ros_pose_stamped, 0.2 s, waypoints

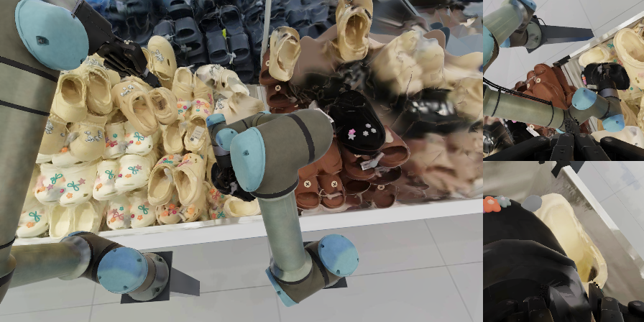R 340 -7 889, -56 -14 -82, -72 58 39, 43. L 343 151 1497, -3 -56 -83, 42 75 -52, 0. Camera -106 -26 1891, 50 -3 -87, -6 -100 -1
right_pose: {position: {x: 0.3397, y: -0.0069, z: 0.8890}, orientation: {x: 0.453, y: -0.839, z: -0.073, w: 0.293}}
right_gripper: {position: 0.0425}
left_pose: {position: {x: 0.3431, y: 0.1511, z: 1.4973}, orientation: {x: 0.210, y: 0.933, z: -0.288, w: 0.048}}
left_gripper: {position: 0.0000}

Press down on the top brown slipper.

right_pose: {position: {x: 0.3543, y: -0.0032, z: 0.9139}, orientation: {x: 0.452, y: -0.840, z: -0.073, w: 0.292}}
right_gripper: {position: 0.0445}
left_pose: {position: {x: 0.3433, y: 0.1511, z: 1.4975}, orientation: {x: 0.210, y: 0.933, z: -0.288, w: 0.048}}
left_gripper: {position: 0.0004}
